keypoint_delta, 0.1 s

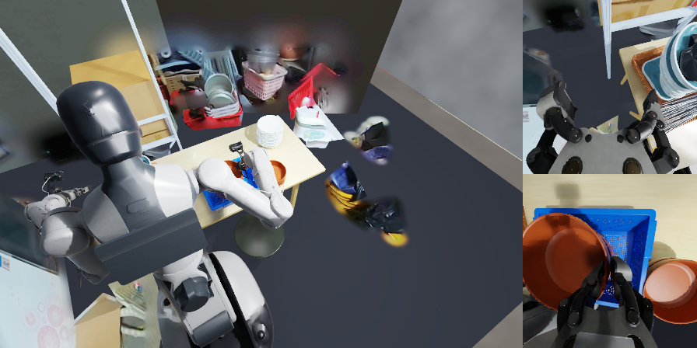R -121 1088 861, -41 81 42, 82 13 55, 9. L -909 1016 663, -18 58 80, 97 -1 22, 121. Camera 1254, 0 80 60, 100 0 0

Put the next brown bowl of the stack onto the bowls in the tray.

R500506501508501505493499495
